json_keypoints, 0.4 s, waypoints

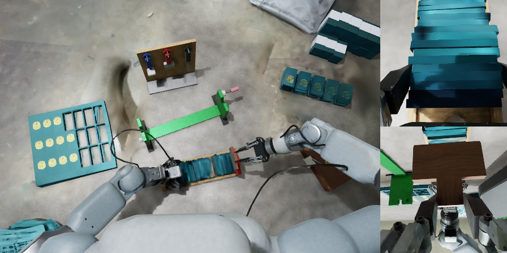R 269 -194 207, -15 77 -62, -98 -19 0, 30. L 227 8 49, 12 -63 -76, -98 -19 0, 88. Camera 126 -12 1329, 23 -1 -97, -3 -100 0
{"right": {"points": [286.0, -286.3, 281.2, 293.0, -189.2, 206.8, 244.0, -198.6, 206.6]}, "left": {"points": [212.2, 84.0, 141.1, 173.7, -2.5, 49.6, 279.7, 18.2, 49.2]}}

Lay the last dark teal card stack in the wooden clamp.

{"right": {"points": [286.0, -286.5, 281.1, 278.3, -192.1, 206.6, 258.7, -195.9, 206.6]}, "left": {"points": [214.2, 73.9, 137.4, 195.5, -8.8, 46.0, 261.9, 4.2, 45.8]}}
